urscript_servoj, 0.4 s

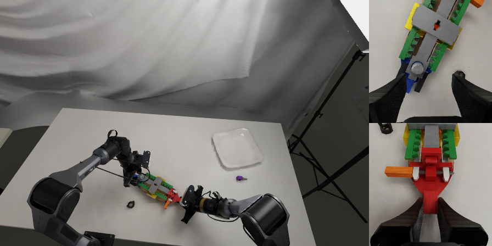R joints 39 103 -26 -41 -33 15, 213 -24 30, 27 68 -68, 93 -37 0, 18. L joints -15 99 -64 -14 66 76, 274 178 104, -11 -20 -97, -99 -5 12, 62. Camera -70 -37 919, 64 3 -77, 9 -100 3
servoj([0.6850, 1.8062, -0.4520, -0.7081, -0.5770, 0.2540]) # right
rq_move(209) # right
servoj([-0.2611, 1.7208, -1.1222, -0.2453, 1.1553, 1.3285]) # left
rq_move(96) # left

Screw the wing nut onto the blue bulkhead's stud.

rq_move(247) # right
servoj([-0.2916, 1.6778, -1.0717, -0.2068, 1.1400, 0.9398]) # left
rq_move(95) # left
